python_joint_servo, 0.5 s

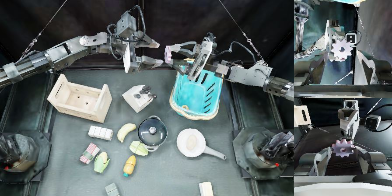R joints -50 -13 42 134 47 -45, 247 -91 336, 29 95 10, 6 -12 99, 51. L joints 35 6 2 -70 28 75, 245 -51 343, 10 -96 -27, 99 11 -2, 62. Camera -160 -5 850, 44 -2 -90, -1 -100 1
right.servo_j([-0.872, -0.234, 0.740, 2.343, 0.822, -0.792])
right.gripper.move(0.051)
left.servo_j([0.612, 0.099, 0.032, -1.230, 0.495, 1.310])
left.gripper.move(0.062)

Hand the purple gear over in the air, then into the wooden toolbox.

right.gripper.move(0.037)
left.servo_j([0.585, 0.145, -0.035, -1.198, 0.479, 1.270])
left.gripper.move(0.061)
